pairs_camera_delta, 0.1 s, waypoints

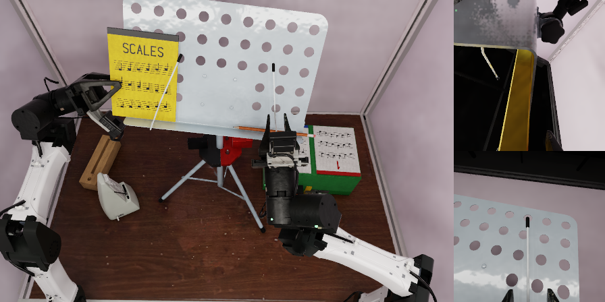R 95 -58 660, -4 -99 10, 99 -5 -11, 28. L -234 -145 744, 95 -26 -18, 4 -49 87, 27. Camera 1113, 1 -53 -85

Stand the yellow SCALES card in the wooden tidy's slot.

R: position x=+0 y=+0 z=+1 rotation rx=-0.3 ry=+0.0 rz=+0.6 grip=+1 | L: position x=-3 y=+0 z=-12 rotation rx=+1.0 ry=+0.3 rz=-1.8 grip=-27
